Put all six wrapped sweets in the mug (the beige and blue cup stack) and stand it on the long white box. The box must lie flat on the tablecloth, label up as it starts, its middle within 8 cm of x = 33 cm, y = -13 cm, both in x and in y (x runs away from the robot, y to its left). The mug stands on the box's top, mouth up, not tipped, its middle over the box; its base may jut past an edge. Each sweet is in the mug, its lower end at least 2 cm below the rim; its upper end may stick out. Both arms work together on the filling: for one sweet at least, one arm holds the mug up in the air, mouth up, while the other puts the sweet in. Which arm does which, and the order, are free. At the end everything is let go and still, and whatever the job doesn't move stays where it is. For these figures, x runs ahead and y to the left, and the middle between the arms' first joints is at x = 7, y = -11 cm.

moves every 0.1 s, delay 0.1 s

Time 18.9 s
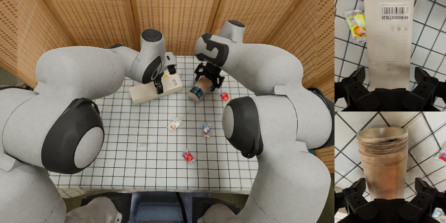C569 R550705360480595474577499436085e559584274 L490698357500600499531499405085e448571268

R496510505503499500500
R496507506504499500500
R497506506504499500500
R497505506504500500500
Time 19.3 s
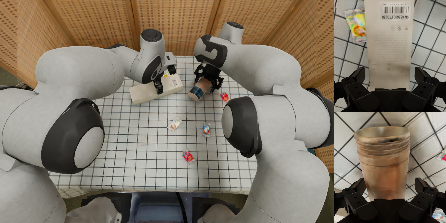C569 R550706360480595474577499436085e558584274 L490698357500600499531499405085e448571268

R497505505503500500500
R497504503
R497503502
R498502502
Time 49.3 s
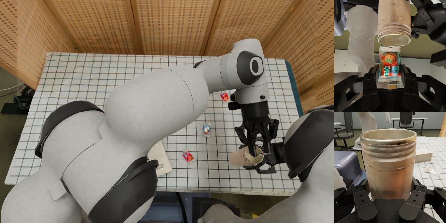C569 R575677267405530490490500599063e572561248 L577641267520546413597501523037e474572255

L509496500497499498490
L508497500
L506498500
L505499501
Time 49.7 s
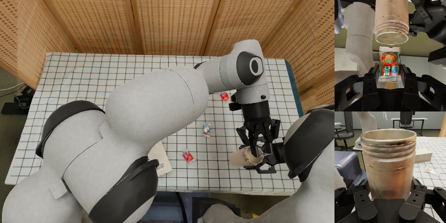C569 R575677267405530490490500599063e572561248 L578640266522544413597500524037e475573255

L503499502
L502499502
hold
hold
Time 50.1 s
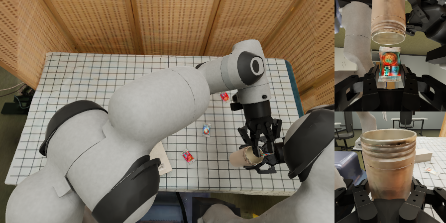C569 R575677267405530490490500599063e572561248 L579640267522544413597500524037e475574256

L498499499
L497499499
L497499499
L497499499
L497499499
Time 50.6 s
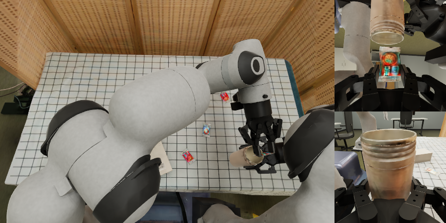C569 R575677267405530490490500599063e572561248 L580640267522543413597500524037e475574256

L498500499
L498500500
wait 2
L498506500
L497512499
L497517499
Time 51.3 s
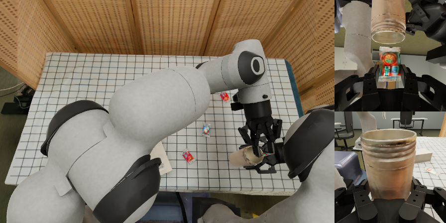C569 R575677267405530490490500599063e572561248 L579640267521543412597500524037e476574256

L497521499
L498523500
L498524501
L499525501503500498490
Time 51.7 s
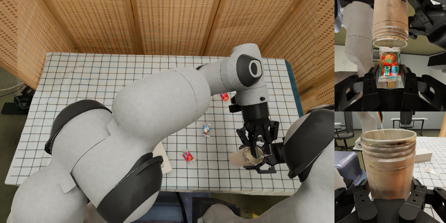C569 R575677267405530490490500599063e572561248 L579644266521542411597502524037e476575257

L499525502504499498490
L499521502504499498490
L499515502504500498490
L499511501504500498531
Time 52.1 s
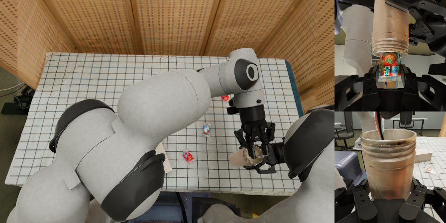C569 R575677267405530490490500599063e572561248 L579649266521541411597503524037e477577258

L499509502504500497531
L499507502504500497531
L499506502504500498525
L497492503504500499516
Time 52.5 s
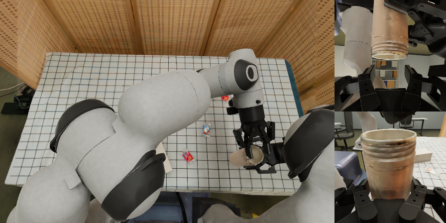C569 R575677267405530490490500599063e572561248 L579649266521542412597501524060e477577257

L496479504505500499508
L487476515512502499500
L477476525518503500500
L469483534523504501500
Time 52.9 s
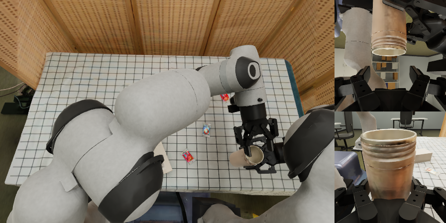C569 R575677267405530490490500599063e572561248 L577645269520548414597499522068e475574256

L465489538524505501500
L465499539526505501500
L467507538527506500500
L470517533528506500500
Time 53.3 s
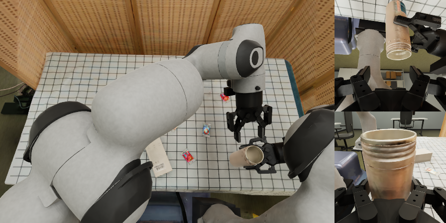C569 R575677267405530490490500599063e572561248 L568643281515567427598496517068e472569252

L472525527529507500500
L475533520529507500500
L477538515529507501500
L479543511528507501500
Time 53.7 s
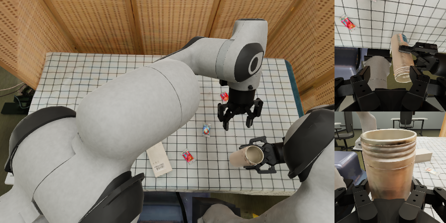C569 R575677267405530490490500599063e572561248 L563651291511585448599494510068e469565248

L480545508527507501500
L480546507526507500500
L480546507526507500500
L480545507526507500500
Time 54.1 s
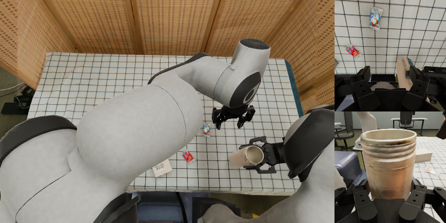C569 R575677267405530490490500599063e572561248 L561666294507595471600494502068e469562243

L480544507526507501500
L480542506525507501500
L481542506525506501500
L482541506525505500500
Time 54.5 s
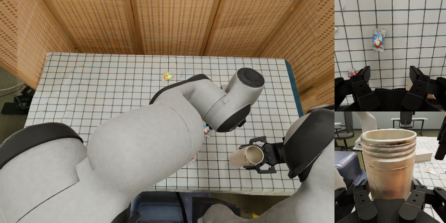C569 R575677267405530490490500599063e572561248 L557680297504600495600495493068e470561240

L484542507525504500500
L486543506523504500500
L488544506520504500500
L492533504514503499500
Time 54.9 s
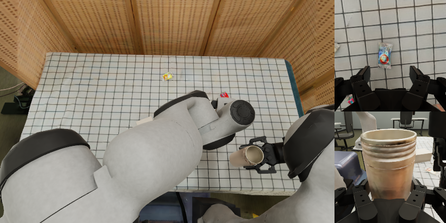C569 R575677267405530490490500599063e572561248 L554693300503598519599499487068e473563238

L495530503510502499500
L496526504508501499500
L497523504507500499500
L498522503505500498500
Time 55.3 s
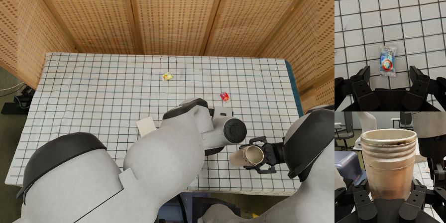C569 R575677267405530490490500599063e572561248 L552701301503596528599501484068e478566237

L499520501504500498500
L499517501502500498500
L498512501
L499510501
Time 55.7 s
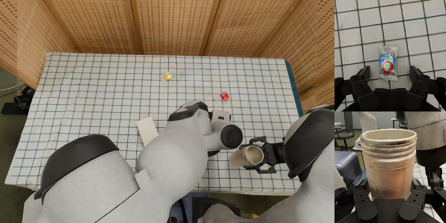C569 R575677267405530490490500599063e572561248 L552707300504596529599501484068e482568238

L500509502
L500509501
L501511501
L501510501
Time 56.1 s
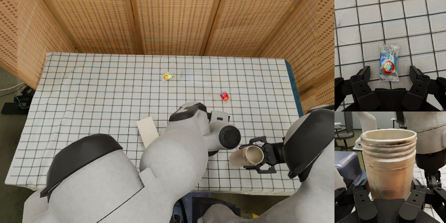C569 R575677267405530490490500599063e572561248 L552709300504596529599501484068e483569238

L501507502
L501504502
L502502503
L502501503
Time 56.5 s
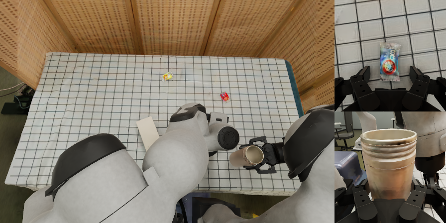C569 R575677267405530490490500599063e572561248 L551710300504596529599501484068e484570238

L502501503
L502501502
L501502501
hold
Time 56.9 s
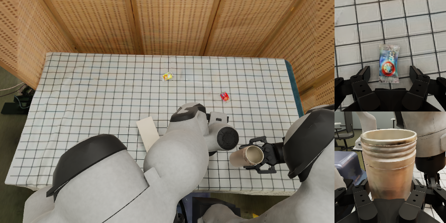C569 R575677267405530490490500599063e572561248 L552710301505595530599500484068e484571238

hold
hold
hold
hold
L500498500500500500460
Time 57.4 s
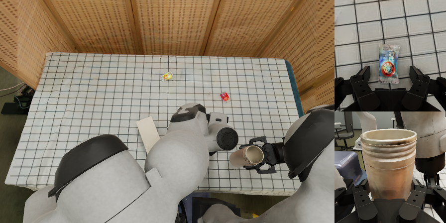C569 R575677267405530490490500599063e572561248 L552711301505595530599500484068e485571238

L499498500500500500460
L499498500500500500460
L498498500500500500460
L497499499500500501460
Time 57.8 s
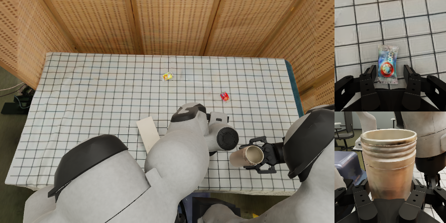C569 R575677267405530490490500599063e572561248 L553710301506595531599499484039e485571238

L496499497500500501461
L497486496499500501465
L497473496497499501466
L499454493490497500467
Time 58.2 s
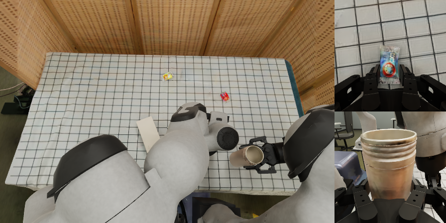C569 R575677267405530490490500599063e572561248 L553709302506595531599499484033e483569238

L500438489483496500490
L501429487477496500490
L500426486474497500490
L500429483472497499490
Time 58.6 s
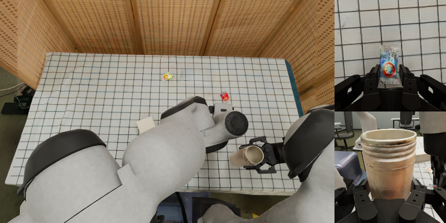C569 R575677267405530490490500599063e572561248 L555693301505599516600496492033e475564239

L502435480471498498490
L505438478470498498490
L507440478470499498490
L509439478470499497490
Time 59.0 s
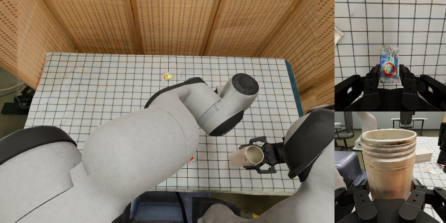C569 R575677267405530490490500599063e572561248 L555675298505599490600495500033e467560239

L511438479470499496490
L512437479470498495490
L513437480470498495490
L515439480470499495490
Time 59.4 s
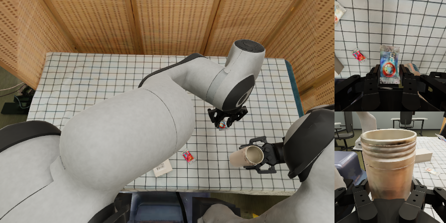C569 R575677267405530490490500599063e572561248 L556657295508594466600495508033e466560242

L516440481469499495490
L520445479469498495490
L522448478469497495490
L527457472469497495490
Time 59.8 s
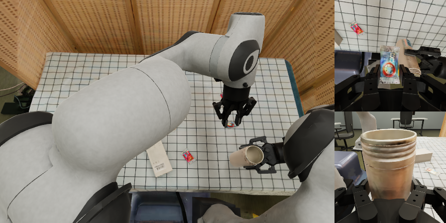C569 R575677267405530490490500599063e572561248 L559643291512581443599495515033e467563247

L530463468470497495490
L533476463472498495490
L534485461474498495490
L525489469480500495490
